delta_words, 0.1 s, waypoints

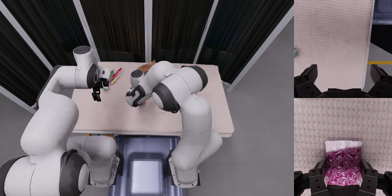R -64 1080 588, 0 100 0, -7 0 -100, 52. L -279 813 490, -2 100 -5, 1 -5 -100, 85. Camera 1101, -1 87 49, 100 1 0

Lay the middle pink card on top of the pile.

R left 1 up 2 away 1 ccw 1 open 23
